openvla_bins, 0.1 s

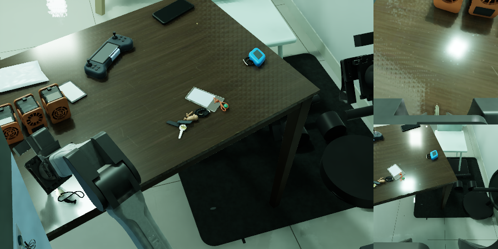R 405 -70 1109, -20 -9 98, 96 -21 18, 73. L -371 171 1293, -46 22 86, 66 -56 50, 30. Camera 1094, 0 -66 -75

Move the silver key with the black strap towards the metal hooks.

128 128 128 128 128 128 253 129 122 120 128 128 128 100
